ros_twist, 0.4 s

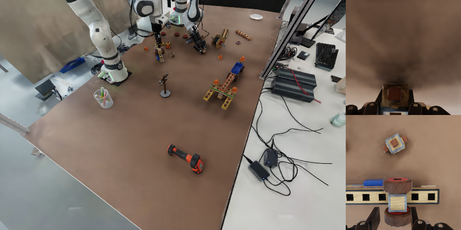R 157 -172 133, 0 1 -100, 72 -69 -1, 46. L 460 83 17, 71 -26 -66, 34 94 0, 32. Camera 821 -1087 765, -29 48 -83, 87 49 -2

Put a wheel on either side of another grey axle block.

right_twist: {linear: {x: 0.000, y: 0.000, z: 0.000}, angular: {x: 0.00, y: 0.00, z: 0.00}}
right_gripper: {position: 0.046}
left_twist: {linear: {x: -0.042, y: -0.001, z: 0.110}, angular: {x: 0.01, y: 0.14, z: 0.02}}
left_gripper: {position: 0.000}
